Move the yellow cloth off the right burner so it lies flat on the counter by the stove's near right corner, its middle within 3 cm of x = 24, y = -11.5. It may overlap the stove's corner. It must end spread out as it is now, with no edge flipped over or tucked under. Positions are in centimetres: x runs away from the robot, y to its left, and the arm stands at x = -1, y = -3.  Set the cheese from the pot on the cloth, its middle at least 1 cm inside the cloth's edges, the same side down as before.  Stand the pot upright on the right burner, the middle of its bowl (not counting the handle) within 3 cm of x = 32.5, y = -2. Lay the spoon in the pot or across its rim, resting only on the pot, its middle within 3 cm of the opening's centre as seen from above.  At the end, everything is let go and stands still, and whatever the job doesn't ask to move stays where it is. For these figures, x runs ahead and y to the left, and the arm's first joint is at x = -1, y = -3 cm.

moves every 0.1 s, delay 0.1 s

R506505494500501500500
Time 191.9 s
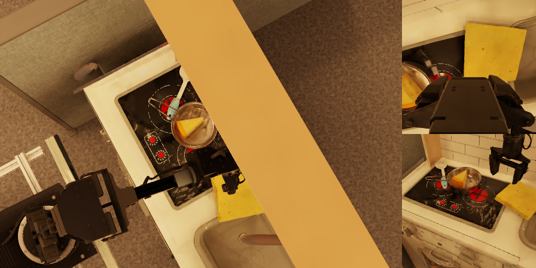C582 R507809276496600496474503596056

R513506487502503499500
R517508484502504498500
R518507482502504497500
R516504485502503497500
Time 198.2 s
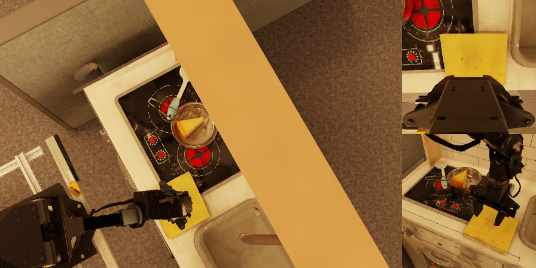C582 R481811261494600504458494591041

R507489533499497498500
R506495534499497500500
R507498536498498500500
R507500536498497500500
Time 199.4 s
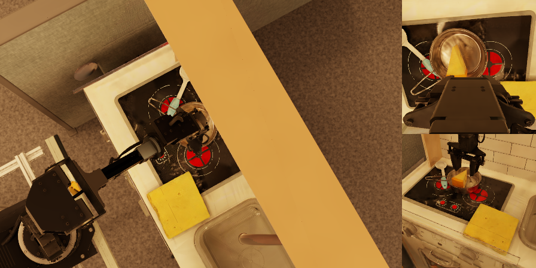C582 R489807295497600502457497590041

R502499510
R501502508
R501503507
R501504507
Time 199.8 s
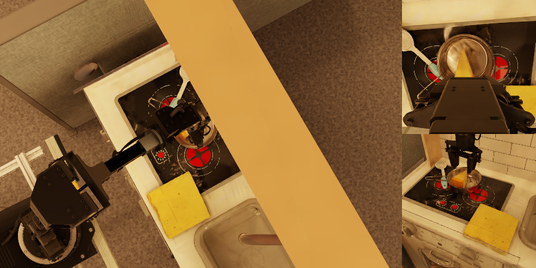C582 R490808299497600501457498590041

R502504507498499499500
R503504507
R502503506
R501501504
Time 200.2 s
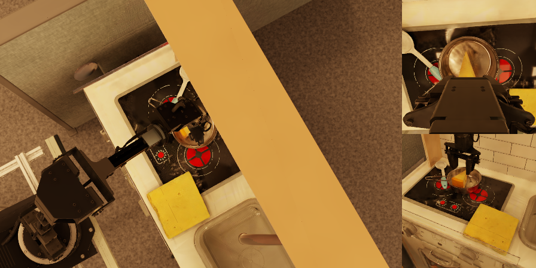C582 R490810300497600499457499590041

R501499503
R502498502
R501498502
R501499502
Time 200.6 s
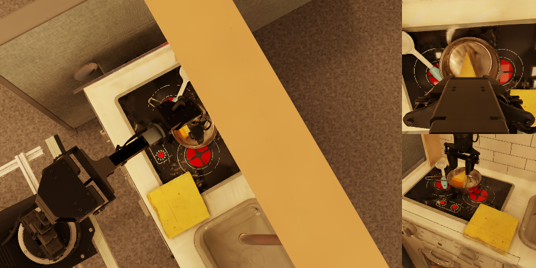C582 R490810301497600499457500590041

R501499502
R501499502
R501498502
R502498501
R502499501
R502499501
R501499501
R501499501
R501506502
R501513502
R500516502
R500510501
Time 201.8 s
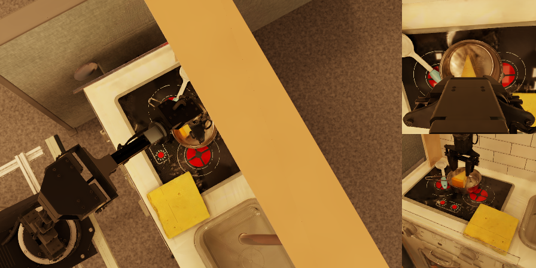C582 R491813301498600499457499590041

R499509501
R499509501
R499510501
R499509501
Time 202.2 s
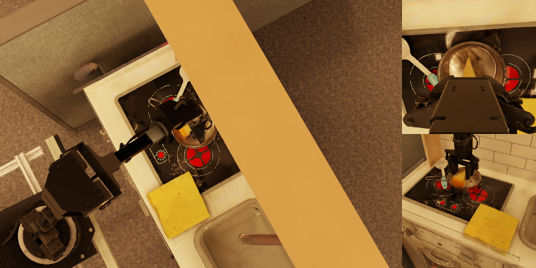C582 R491816302498600499456500590041

R499508501
R498509501
R499506500
R499503501
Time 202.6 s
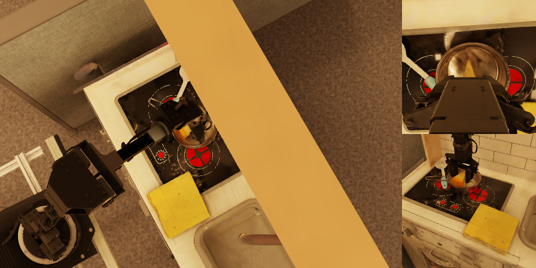C582 R491819302498600499456500590041

hold
hold
R500500500500500499495
R500500500500500499495
R500500500499500499495
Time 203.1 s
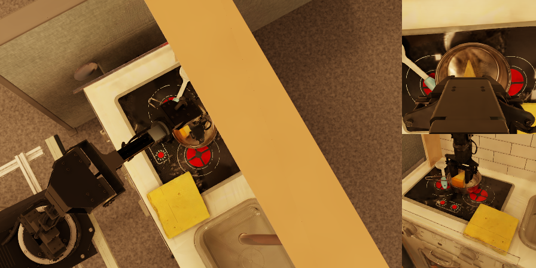C582 R490819302498600499457500590038

R500500500500500500495
R500500500500500500495
R500500501500499500495
R500500501500499500495
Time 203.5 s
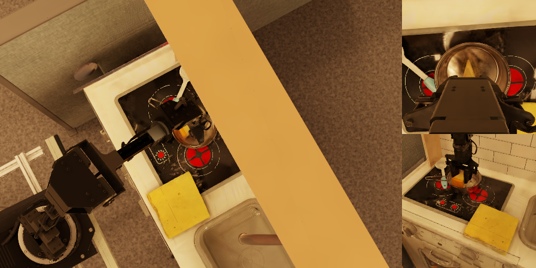C582 R490819302498600499457500590031

R500499500500500500495
R500499500500500500495
R500500500500500500495
R500500501500500500495
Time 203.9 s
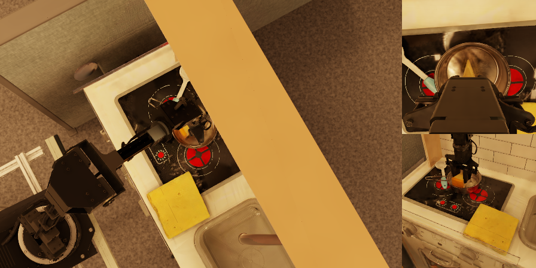C582 R490819302498600499457500590027

R501487501500499500495
R501474501500500500509
R501463497
R504455496501499498500
